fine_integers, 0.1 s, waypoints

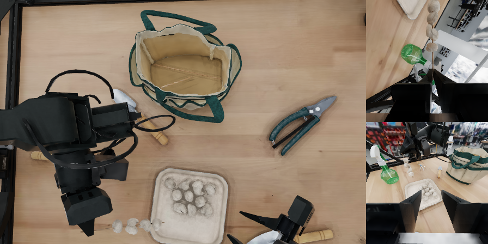R -106 -53 121, 45 79 -41, 87 -49 0, 40. L -109 203 147, -92 -12 -36, -26 -51 82, 1. Camera 4 -1 706, 12 8 -99, 0 -100 -8
-10568,-5320,12110,-19503,-11371,-12597,3996,-10918,20253,14694,19256,-9957,-12221,148

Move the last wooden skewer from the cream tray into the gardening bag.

-10603,-5290,12080,-19543,-11380,-12566,4114,-10776,20933,15591,19059,-8861,-13083,0
